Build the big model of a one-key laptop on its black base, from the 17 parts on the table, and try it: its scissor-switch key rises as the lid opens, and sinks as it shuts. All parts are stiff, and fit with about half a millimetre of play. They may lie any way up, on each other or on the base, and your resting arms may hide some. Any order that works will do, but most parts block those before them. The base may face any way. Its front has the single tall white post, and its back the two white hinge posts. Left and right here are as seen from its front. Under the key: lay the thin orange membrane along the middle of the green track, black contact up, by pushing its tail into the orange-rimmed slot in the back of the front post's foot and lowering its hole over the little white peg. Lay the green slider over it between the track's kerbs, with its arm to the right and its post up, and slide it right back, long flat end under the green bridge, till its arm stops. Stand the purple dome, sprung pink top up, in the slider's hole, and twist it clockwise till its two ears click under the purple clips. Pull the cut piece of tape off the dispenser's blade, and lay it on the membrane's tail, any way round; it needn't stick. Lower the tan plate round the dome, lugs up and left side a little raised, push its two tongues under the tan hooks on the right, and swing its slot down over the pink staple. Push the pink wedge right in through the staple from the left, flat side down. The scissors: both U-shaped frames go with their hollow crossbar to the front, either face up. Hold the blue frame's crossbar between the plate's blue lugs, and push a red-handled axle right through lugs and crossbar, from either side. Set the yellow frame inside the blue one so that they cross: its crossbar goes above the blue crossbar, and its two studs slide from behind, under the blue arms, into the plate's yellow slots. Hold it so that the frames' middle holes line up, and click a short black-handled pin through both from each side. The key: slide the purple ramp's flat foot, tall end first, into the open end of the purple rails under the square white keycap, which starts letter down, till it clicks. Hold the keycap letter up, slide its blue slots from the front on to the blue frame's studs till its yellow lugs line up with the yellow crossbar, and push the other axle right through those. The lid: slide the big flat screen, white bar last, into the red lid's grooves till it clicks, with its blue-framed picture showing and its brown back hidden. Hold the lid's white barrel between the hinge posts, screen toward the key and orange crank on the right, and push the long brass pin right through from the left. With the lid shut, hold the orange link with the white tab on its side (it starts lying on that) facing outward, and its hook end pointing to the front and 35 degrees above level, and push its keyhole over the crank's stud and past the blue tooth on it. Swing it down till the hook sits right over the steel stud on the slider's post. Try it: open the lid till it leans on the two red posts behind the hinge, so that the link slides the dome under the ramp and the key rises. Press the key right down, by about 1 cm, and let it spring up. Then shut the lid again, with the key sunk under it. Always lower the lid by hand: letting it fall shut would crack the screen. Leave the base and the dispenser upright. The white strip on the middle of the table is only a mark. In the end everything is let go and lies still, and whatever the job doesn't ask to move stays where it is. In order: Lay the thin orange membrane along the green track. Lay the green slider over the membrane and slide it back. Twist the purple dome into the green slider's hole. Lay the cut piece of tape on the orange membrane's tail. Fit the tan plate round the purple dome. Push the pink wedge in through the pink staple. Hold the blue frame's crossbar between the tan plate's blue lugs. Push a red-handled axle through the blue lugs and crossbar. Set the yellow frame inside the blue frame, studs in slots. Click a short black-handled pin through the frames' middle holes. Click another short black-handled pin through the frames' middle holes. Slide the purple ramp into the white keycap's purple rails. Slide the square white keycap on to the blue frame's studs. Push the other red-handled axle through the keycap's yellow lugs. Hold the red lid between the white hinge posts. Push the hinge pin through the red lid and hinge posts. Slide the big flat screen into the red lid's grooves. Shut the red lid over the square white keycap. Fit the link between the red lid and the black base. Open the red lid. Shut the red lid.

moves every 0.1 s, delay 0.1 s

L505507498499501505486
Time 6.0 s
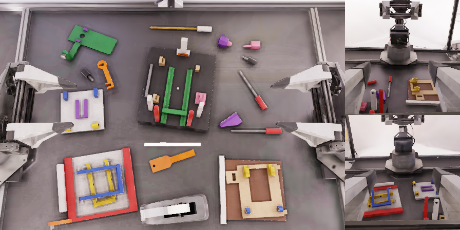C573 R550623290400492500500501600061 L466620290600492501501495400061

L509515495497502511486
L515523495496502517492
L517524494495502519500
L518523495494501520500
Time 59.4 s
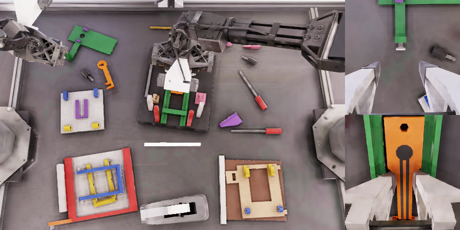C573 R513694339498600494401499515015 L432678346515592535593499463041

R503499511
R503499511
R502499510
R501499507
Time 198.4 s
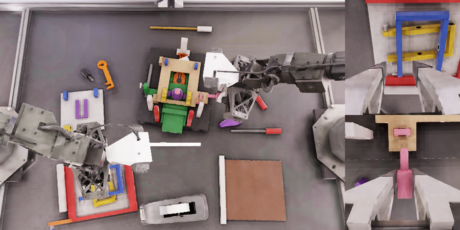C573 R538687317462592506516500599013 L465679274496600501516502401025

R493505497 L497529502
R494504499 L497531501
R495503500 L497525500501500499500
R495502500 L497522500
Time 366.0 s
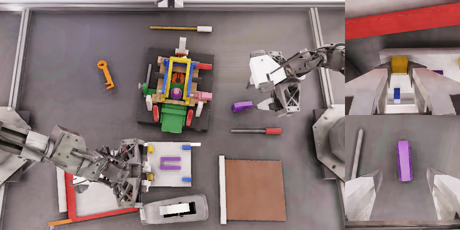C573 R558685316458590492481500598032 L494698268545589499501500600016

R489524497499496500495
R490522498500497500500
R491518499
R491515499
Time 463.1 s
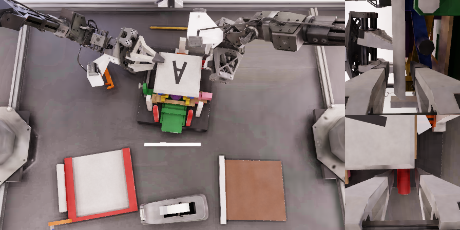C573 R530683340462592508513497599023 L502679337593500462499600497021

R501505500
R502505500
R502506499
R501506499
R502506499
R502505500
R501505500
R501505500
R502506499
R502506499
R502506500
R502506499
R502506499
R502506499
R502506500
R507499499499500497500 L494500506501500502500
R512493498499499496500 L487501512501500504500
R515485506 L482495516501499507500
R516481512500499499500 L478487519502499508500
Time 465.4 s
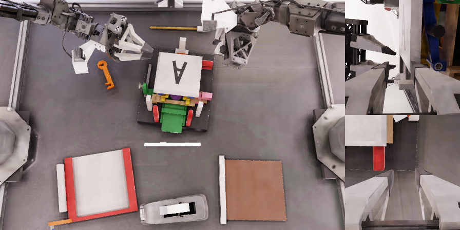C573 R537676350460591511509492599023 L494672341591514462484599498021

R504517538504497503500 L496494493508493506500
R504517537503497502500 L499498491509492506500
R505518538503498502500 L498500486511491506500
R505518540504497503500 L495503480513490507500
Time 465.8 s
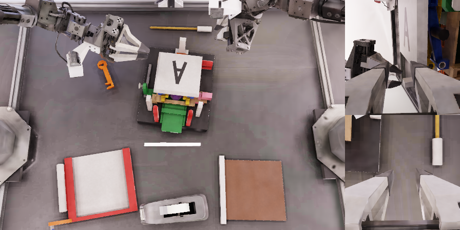C573 R539680362455588515506486599023 L492671338593524472477597505021

R503516531503498502500 L495503483511492506500
R502513524501499502500 L494504480512493507500
R502512520501498501500 L493505476515493508500
R500511511 L491505471518494509500
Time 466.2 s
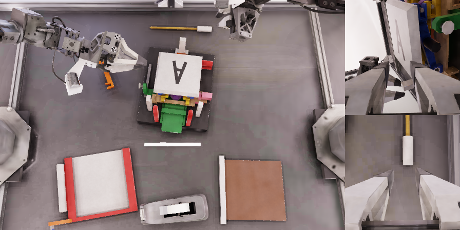C573 R540682372452586518503482598023 L490671330593535486468593518021

R499509504 L491507468519495510500
R498508500 L490507469519497511500
R498507500 L490508467519499512500
R499508499 L488510469519500513500
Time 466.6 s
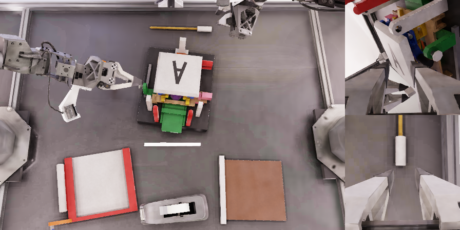C573 R541683373451585519504481598023 L486673318588548498456582538021

R499508499 L487511470519501514500
R499509499 L486511470517502515500
R498509499 L486512468516504516500
R498508499 L485512469515505517500
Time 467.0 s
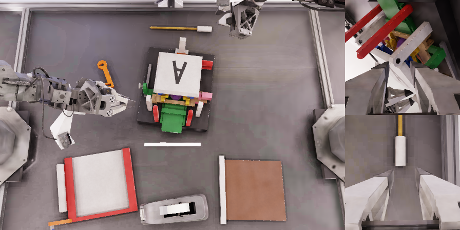C573 R541683373451585519504481598023 L482675307579560508447563556021

R499508499 L483514470514506519500
R498508499 L487510467512509518500
R499508499 L492505463510512516500
R499508499498499498500 L499500474505508510500
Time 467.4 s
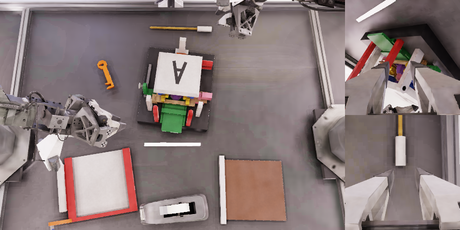C573 R541683373451585519504481598023 L476679295566574510443541571021

R499508499 L500500474504507510500
R498508499 L499501471505510513500
R498508499 L497502465506513516500
R498507499 L495504466506512518500
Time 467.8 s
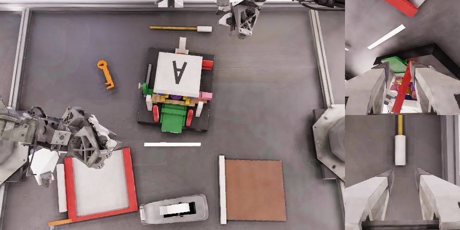C573 R541683373452586519504481598023 L474679285556583506446530579021

R498508498 L495505468505510519500
R498508499 L494505470505510520500
R498508499 L494505472504510521500
R498508498 L495504472503510521500
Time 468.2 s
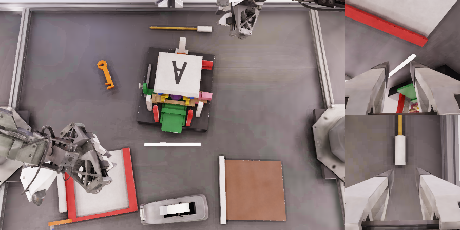C573 R541683373452586519504481598023 L471681274536593505451514586021

R498507499 L494504473502510521500
R498508499 L494504472501510521500
R498508498 L494504473500510521500
R498508499 L494504473499511521500
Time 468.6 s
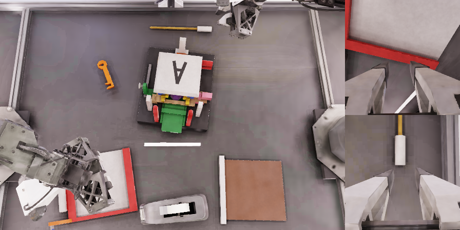C573 R541683373452586519504481598023 L468682264512599503458503591021

R498508498 L494504475498510522500
R498508498 L494503476497510521500
R498508499 L494503476496510521500
R498508498 L495502477496510520500
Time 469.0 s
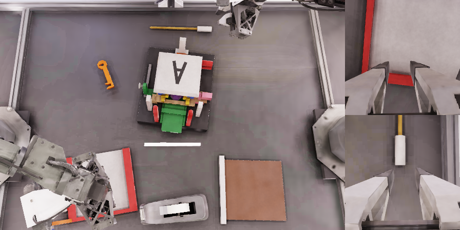C573 R541683373452586519504481598023 L465684256488599499468497595021

R498508499 L496501484497507514500
R498507499 L497501487497507512500
R498508499 L498500487496507511500
R498508499 L498500487496507511500
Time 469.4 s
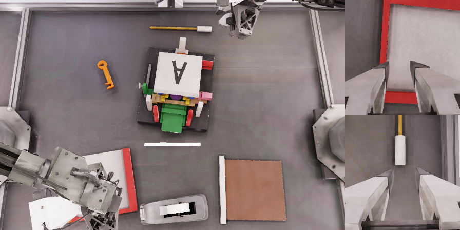C573 R541683373452586519504481598023 L463684251472596496475497597021

R498508498 L498500490497506509500
R498508499 L498500491497505508500
R498507499 L499500491497506508500
R498508499 L498500491497506508500
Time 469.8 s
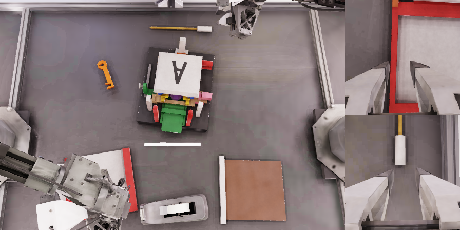C573 R541683373452586519504481598023 L462685247462592494480498598021

R498507499 L499499493498505507500
R498507499 L501499497499503504500
R498508498 L502499500499502502500
R498508499 L502499501
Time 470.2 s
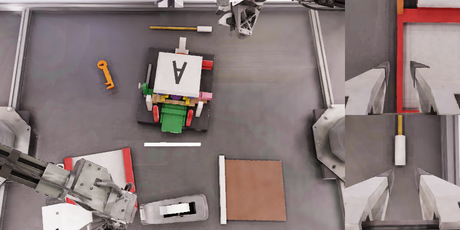C573 R541683373452586519504481598023 L462685246458590493482499598021

R498508499 L501498500
R497508498 L502499501
R497508498 L502499501
R497507498 L502499501
R498508498 L502499501
R499508498 L502499501
R498508499
R499508498 L501498501
R498508498 L502499501
R498508498 L502499501
R498508499 L502498501
R498508498 L502498501
R498508498 L502498501
R498507499 L502499501
R498508499 L501499501
R498507499 L502499501
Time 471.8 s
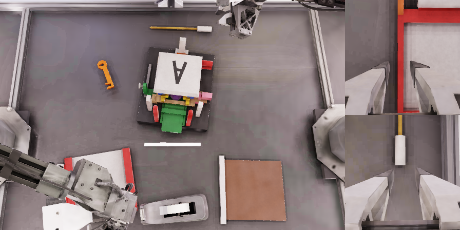C573 R541683373452586519504481598023 L462685246457590493482499598021

R499508498 L502499501
R498508498
R497508498 L502499501
R498508498 L502498501
R498508498
R499508498
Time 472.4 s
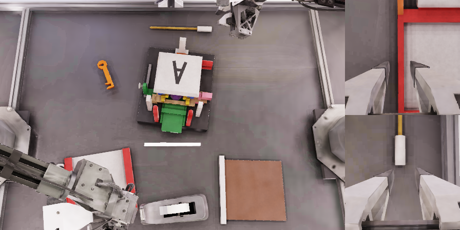C573 R541683373452586519504481598023 L462684246457590493483499599021

R498508499 L501499501
R498508499 L502499501
R498508499
R498507499
R498507499
R499506499
R499505498
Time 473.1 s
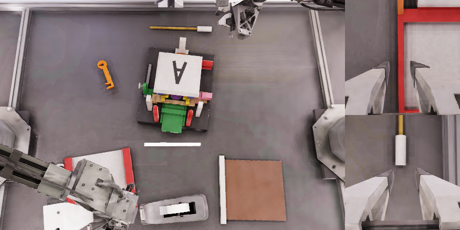C573 R541684373452586518504481598023 L462684246457590493483499599021

R498505499
R499505498
R499505498
R498505499
R498505498
R498505498
R499505499
R499505498
R498505498
R498505498
R498505499
R497505498498500501500
R496505499
R497506499
R499506499
R499504500
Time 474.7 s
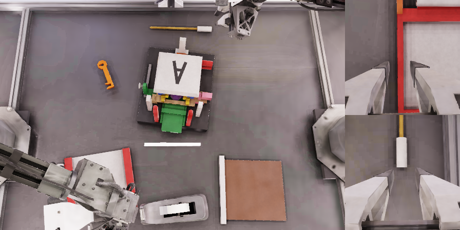C573 R540684373451585518505483598023 L462684246457590493483499599021

R498504499
R499504500
R499505499
R499505499
R499504499
R499505499
R498504500
R499504500
R499506499
R498505499
R499506499
R492514500 L494510499500501500500
R485521501 L488518498500502501500
R481529502 L483527498
R480529502 L481529498
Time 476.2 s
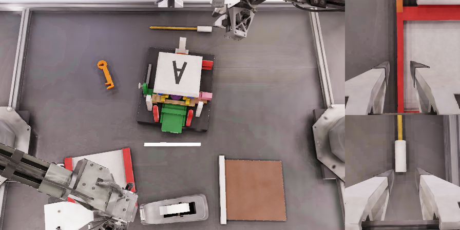C573 R537689374451585518506483598023 L461689246457590493484500599021

R485524502 L484524497
R488520501499500500500 L486520498
R490518501 L487517498
R492514499 L489512499
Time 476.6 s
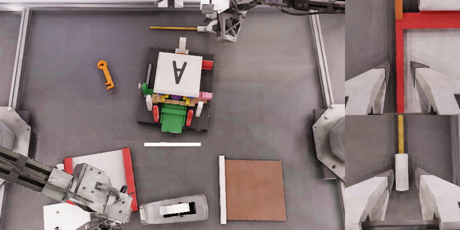C573 R533695376451585518507483598023 L458695245457590493484500599021

R493512499 L489510499
R493512499 L489510498
R494510499 L489509499
R494510498 L490509498
